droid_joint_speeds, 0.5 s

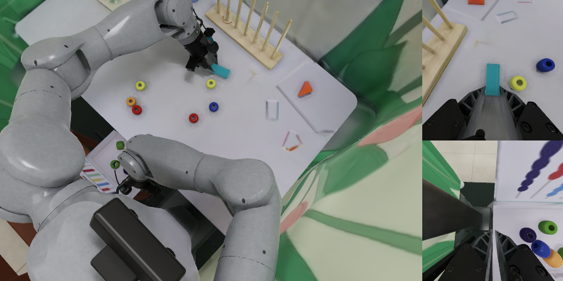R joints -31 -113 -41 -76 6 10 52, 23 165 -43, -34 -1 -94, -3 100 -1, 3. L joints 58 -42 -48 -66 -4 13 -64, 449 263 25, 16 -48 -87, -95 -32 0, 26. Camera 157 -17 958, 13 12 -98, 70 -71 0

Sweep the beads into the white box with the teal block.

[0.00, 0.00, 0.00, 0.00, 0.00, 0.00, 0.00, 1.00, 0.28, 0.20, 0.03, -0.55, -0.01, -0.01, 0.05, 0.75]
